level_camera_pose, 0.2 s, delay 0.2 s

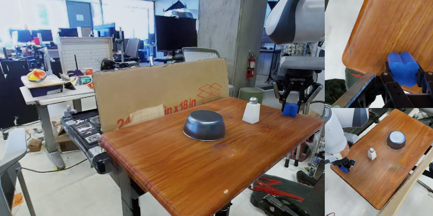R 425 223 607, 0 100 0, -90 0 44, 38. Camera 245, 0 34 94, 100 0 0
R606556402500600500410500544038

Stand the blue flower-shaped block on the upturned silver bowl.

R606546401500600500410500544000
